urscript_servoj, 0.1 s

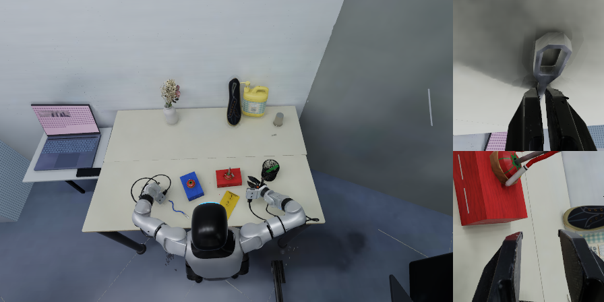R joints -72 -87 109 -2 13 -26 -25, 323 -174 114, 75 56 -34, 49 -14 86, 24. L joints -67 67 -92 30 34 -3 -43, 339 371 12, 34 47 -81, -81 58 0, 5. Camera -195 -49 1213, 54 -1 -84, -5 -100 -1
servoj([-1.2501, -1.5183, 1.9033, -0.0302, 0.2237, -0.4608, -0.4286]) # right
rq_move(181) # right
servoj([-1.1752, 1.1712, -1.6028, 0.5310, 0.5886, -0.0450, -0.7455]) # left
rq_move(240) # left

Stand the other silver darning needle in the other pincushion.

servoj([-1.2848, -1.5293, 1.8989, -0.1055, 0.2182, -0.3962, -0.3954]) # right
rq_move(180) # right
servoj([-1.2063, 1.2108, -1.5890, 0.4856, 0.5774, -0.0675, -0.7877]) # left
rq_move(255) # left
